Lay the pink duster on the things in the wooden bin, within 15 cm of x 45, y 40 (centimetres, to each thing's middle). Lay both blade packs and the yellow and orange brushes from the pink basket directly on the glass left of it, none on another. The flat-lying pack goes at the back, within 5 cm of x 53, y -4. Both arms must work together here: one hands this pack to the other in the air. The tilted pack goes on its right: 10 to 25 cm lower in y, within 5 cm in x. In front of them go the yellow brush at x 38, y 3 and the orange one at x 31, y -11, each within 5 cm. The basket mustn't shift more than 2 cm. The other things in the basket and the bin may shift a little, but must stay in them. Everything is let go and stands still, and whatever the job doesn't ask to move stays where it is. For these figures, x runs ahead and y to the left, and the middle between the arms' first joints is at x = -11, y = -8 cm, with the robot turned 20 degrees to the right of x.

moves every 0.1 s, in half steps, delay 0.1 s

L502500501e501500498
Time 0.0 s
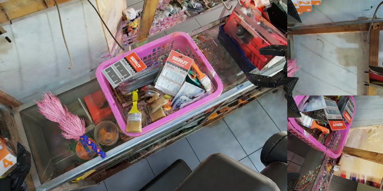C568 R584657342432556547556498583103e628670251 L395655276467524591594501534103e472687187

L505502507e502500494
L510504513500502503500e503500487
L517506520499504507500e505500478
L523508525499504507500e505500473
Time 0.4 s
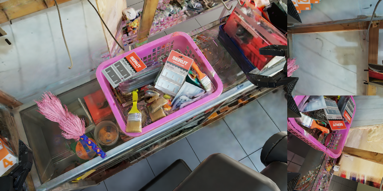C568 R584657342432556547556498583103e628670251 L396655278467523592594502533103e472687186

L531512532500504506500e506498468
L538512535502504504500e509498462
L547514535503506503500e510496458
L552514534506506500500e511494454
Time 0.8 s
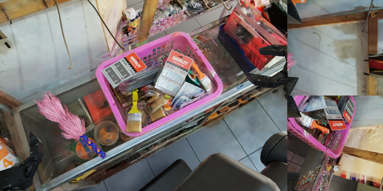C568 R584657342432556547556498583103e628670251 L402656285469520593595505531103e474687180

L556518533507504495500e512494449
L562522529508502491500e513490448
L564526524508500488500e514488446
L565532516507498482500e513486445
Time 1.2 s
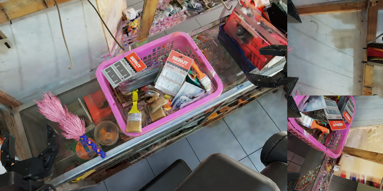C568 R584657342432556547556498583103e628670251 L413658292471515594595499530103e476686171

L565538511505496475500e513484445
L561546502504494471500e512482447
L558552494502490467500e512480447
L556562484497488463500e512478447
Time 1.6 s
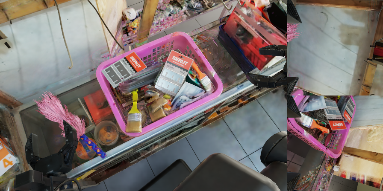C568 R584657342432556547556498583103e628670251 L424665294468515594592480534103e478683161

L554570478493488462500e510478451
L549574471490488462500e509478455
L547580467487486460500e508478457
L547582461484486460500e507478461
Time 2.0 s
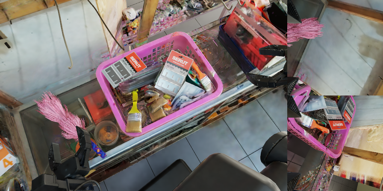C568 R584657342432556547556498583103e628670251 L434678289464528589579458545103e480679152

L548580460483488464500e506478466
L544574458482488469500e505480470
L541566461482490472500e502484476
L536552468486494477500e501486480
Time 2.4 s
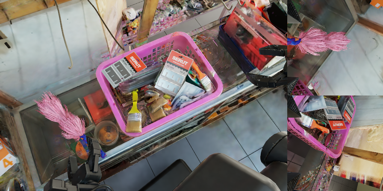C568 R584657342432556547556498583103e628670251 L442693281465547581561446557103e481675146

L527538475489496485500e502490486
L517522483494498492500e501492490
L509508492e500496494
L503502497
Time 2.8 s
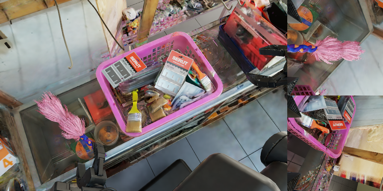C568 R584657342432556547556498583103e628670251 L446700277468555577554444562103e482673143

hold
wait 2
R495500503501498498500e500500503
R481498510507492495500e499502510
R459496520513484490500e497502521
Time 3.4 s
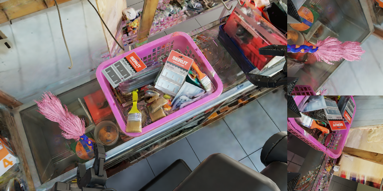C568 R584657343432556547555496583103e628670251 L446700277468555577554444562103e481673143

R434494528520476489500e495504533
R411490529526468485500e495504543
R394488528533462483500e494502550
R377484521537456482500e493502554
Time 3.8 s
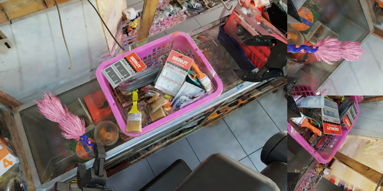C568 R573656347430556545542481589103e628670256 L446700277468555577554444562103e481673143

R362484508538452483500e492500559
R351482493543450484500e489496559
R348484475543448487500e489496556
R351488456542446488500e490492555
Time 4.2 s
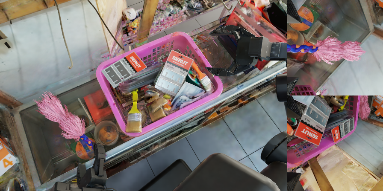C568 R543652349423552536504448585103e626670269 L446700277468555577554444562103e481673143

R361494441540448490500e490490552
R374500429538450493500e491490545
R389506420534452495500e492490540
R411510423528458495500e493490536
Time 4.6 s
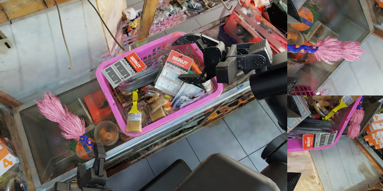C568 R519650339416549523476428566103e624669277 L446700277468555577554444562103e481673143

R431512430521464497500e492490530
R452510445515474497500e495492522
R473508467510484498500e497496513
R489502485504494498500e499498507
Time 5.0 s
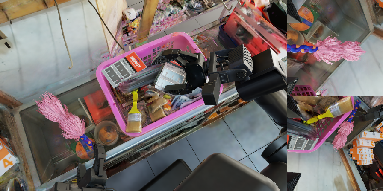C568 R504652325413549509460420544103e623667283 L446700277468555577554444562103e481673143

hold
hold
hold
hold
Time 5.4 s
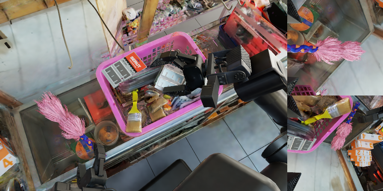C568 R503652324413549509459420543103e623666284 L446700277468555577554444562103e481673143

R494504500508494499500
R487506500516488500500
R482510503524484500500
R476510503530480499500
R475510502531478498500
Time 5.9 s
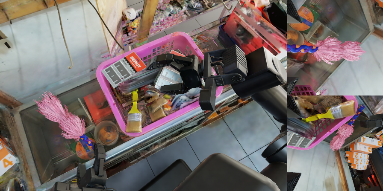C568 R500653324412548507456415527103e623665287 L446700277468555577554444562103e481673143

R475510505531478498500
R475510505532480496500
R475510505534480497500
R472508502533478499500
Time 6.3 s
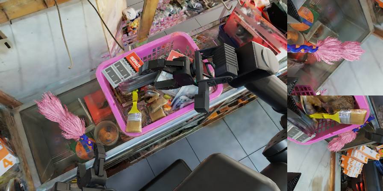C568 R495655324412548505452412500103e622660294 L446700277468555577554444562103e481673143

R473508503531478498500
R472506505532480496500
R472504505534480497500
R472502505534480497500
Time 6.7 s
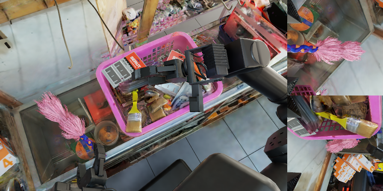C568 R490657325413548503452416475103e619657300 L446700277468555577554444562103e481673143

R474502506532480496500
R472502505532480496500
R469502505534480497500
R470502504532478496500
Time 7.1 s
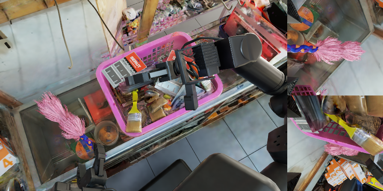C568 R484659326414550503456428446103e612654308 L446700277468555577554444562103e481673143

R472502502532478496500
R472500505531478498500
R472502502530478496500
R473502503531478495500
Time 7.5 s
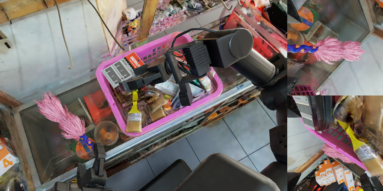C568 R480660327415552501463442427103e605653313 L446700277468555577554444562103e481673143

R473502501532476496500
R473502501531476495500
R473504501530476496500
R472502502530476496500
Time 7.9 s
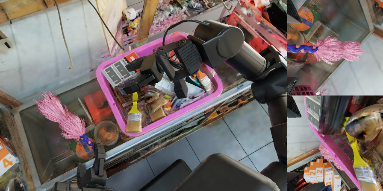C568 R474662328417556500476464410103e596650317 L446700277468555577554444562103e481673143

R474506499529476494500
R474504499531476495500
R474504499531476495500e487462521
R477506496529474494500e493454523
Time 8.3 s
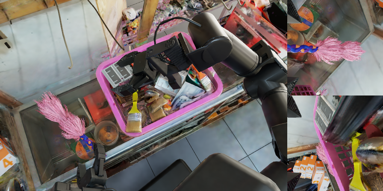C568 R469664329419559498492486401103e590646321 L446700277468555577554444562103e481673143

R480508504529474494500
R480508504526472494500
R482510503525470492500
R485510508523470491500
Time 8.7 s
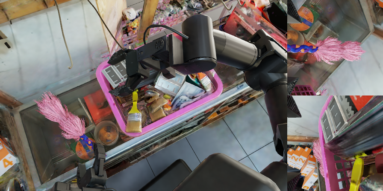C568 R465666330422563495511505401103e588638324 L446700277468555577554444562103e481673143

R488510511520468489500
R496508517512470489500
R500506518503474490500
R503506521501480490500
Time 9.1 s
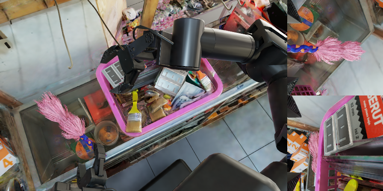C568 R463667331429569485534514407103e586630327 L446700277468555577554444562103e481673143

R504504517498484493500
R505500512495486493500
R505502512494490495500
R502500513495490496500
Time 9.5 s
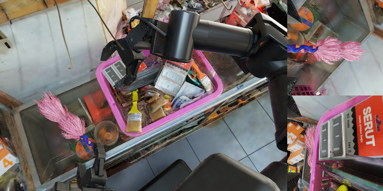C568 R464668334435572475545510411103e584626328 L446700277468555577554444562103e481673143

R503502508495490496500
R502500507498494496500
R499502504498496496500
R499504502497494497500
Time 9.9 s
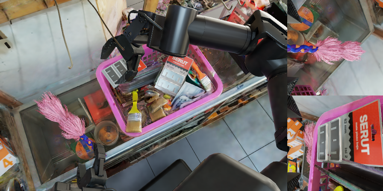C568 R465668336439573470550506414103e582625328 L446700277468555577554444562103e481673143

R499508502497494497500
R499508502
R497506500498496499500
R497504500
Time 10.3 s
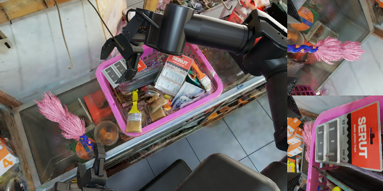C568 R465670336441574467553504415103e580624329 L446700277468555577554444562103e481673143

R497506500498498499500
R498504499497496497500
R499504502
R497504503498496499500
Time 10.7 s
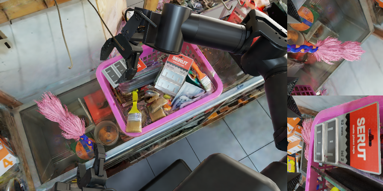C568 R465670336443574464555502417103e579624329 L446700277468555577554444562103e481673143

R497506500
R497506500498496499500
R500506500
R499506502498498499500
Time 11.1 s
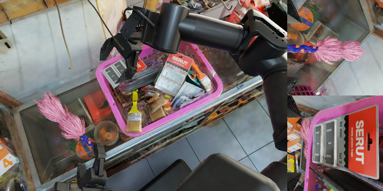C568 R465671337444574462557501418103e578624328 L446700277468555577554444562103e481673143

R498504499497496497500
hold
hold
hold
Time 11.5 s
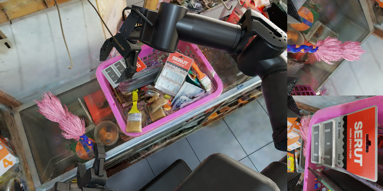C568 R465672337446574460559499419103e576624328 L446700277468555577554444562103e481673143

hold
R496506499 L496506507500500500460
R493512496 L493512515500500500460
R493516496 L492514519500500500460
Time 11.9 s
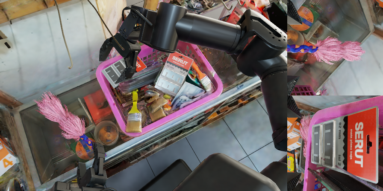C568 R465672337446574460559500419103e576625328 L446700277468555577554444563092e481673144

R494518495 L492512519500500500460
R495516496 L493510518500500500476
R495514496 L493510518500500500486
R497512497 L494508513500500500495
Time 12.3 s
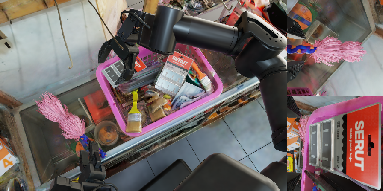C568 R463675336446574460559500419103e575626328 L445703280468556577554444563047e480675147

R497510497 L495506512
R497510497 L497506510
R495510496 L497508510
R497510497 L497508510
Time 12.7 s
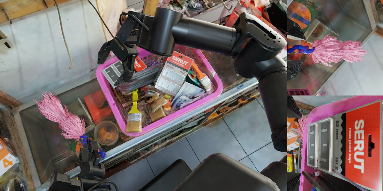C568 R463676336446574460559500419103e574626328 L444704282468556577554445563045e479677149

R497510497 L497506510
R498508499 L497504510
R497508497 L498504509
R498508499 L498504509
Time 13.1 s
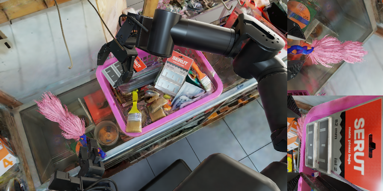C568 R462677335446574460559500419103e574627328 L443705284468556577554445563045e479678151

R498508499 L499504507
R498506499 L498504506
R498506499 L498504506
R498506499 L498504506
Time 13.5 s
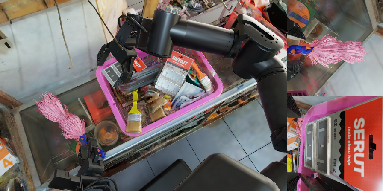C568 R461678335446574460559500419103e573627328 L442706285468556577554445563045e479678151

R498508499 L499504507
R498506499 L500504506
R500506497 L500504506
R498506499 L499502507
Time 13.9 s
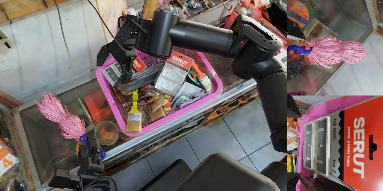C568 R461679335446574460559500419103e573627328 L442707285468556577554445563045e478679152

R498506499 L499502507
R498506499 L498504506
R498506499 L499504504
R500506497 L499502504
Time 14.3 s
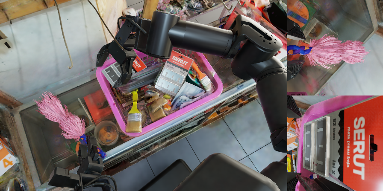C568 R461679335446574460559500419103e573628328 L442707286468556577554445563045e478679153

R500506497 L500502506
R501504498 L500502503
hold
hold
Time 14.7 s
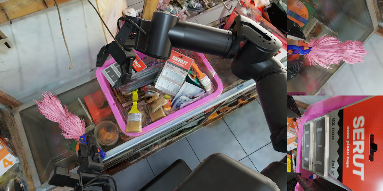C568 R461680335446574460559500419103e573628328 L442707286468556577554445563045e478679153

hold
R500502500500502500469
R500502500502502501469
R501500498500500500473
R502500501500500500484
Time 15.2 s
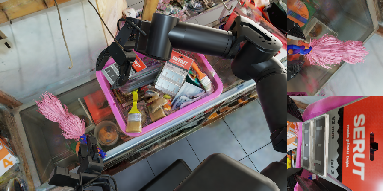C568 R461680334446574461559500419090e573628328 L442707287468556577554444563045e478679153

R499498502500500500483
R499498502500500500483
R494498498
R490498494
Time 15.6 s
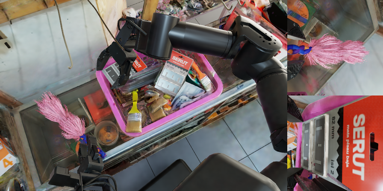C568 R461680335446574461558500419090e573628328 L442707287468556577554444563045e478679153

R487496491
R488496492
R491496492
R492496493
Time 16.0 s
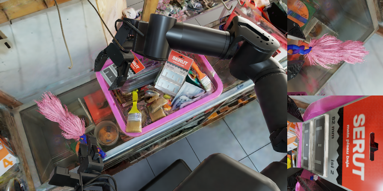C568 R459680333446574461559500419090e571628327 L442707287468556577554444563045e478679153

R492496493
R491496492
R491496495
R493496496
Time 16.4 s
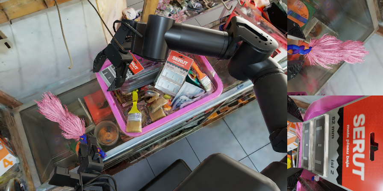C568 R458680332446574461558500419090e570628327 L442707287468556577554444563045e478679153

R494496498
R495496496
R494496495
R494496495
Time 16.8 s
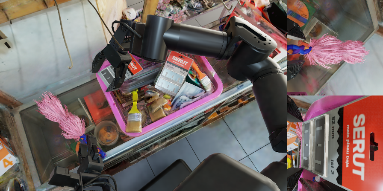C568 R457680332446574461558499419090e569628327 L442707287468556577554444563045e478679153

R494496495
R493496496
R493496496
R494496495
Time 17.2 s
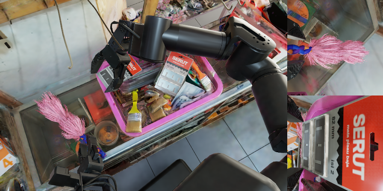C568 R456680331446574461559500419090e569628327 L442707287468556577554444563045e478679153

R495496496
R495496496
R495494496
R497496497
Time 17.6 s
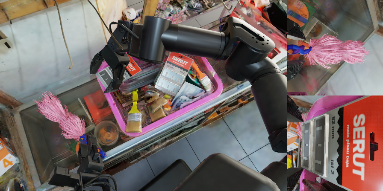C568 R455680331446574461558499419090e568628327 L442707287468556577554444563045e478679153

R496496499
R497496497
R498496499
hold
hold
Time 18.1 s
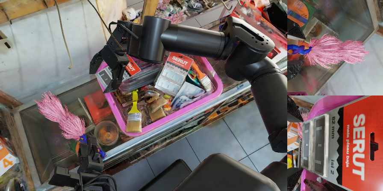C568 R455679330446574461559500419090e568628327 L442707287468556577554444563045e478679153

hold
R500498500500500500514
R500498500500500500514
R500498500500500500512
R500500500500500500507
